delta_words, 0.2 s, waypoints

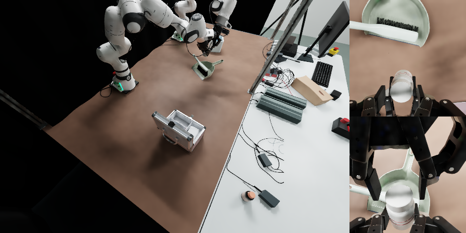R 272 642 1144, 38 87 32, 64 0 -77, 42. L 291 601 1161, -36 88 -30, 64 0 -77, 55. Camera 870, 1 81 59, 100 -1 0

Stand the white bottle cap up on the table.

R tipaway 0 close 40 L left 4 down 7 near 4 tipaway 0 close 1
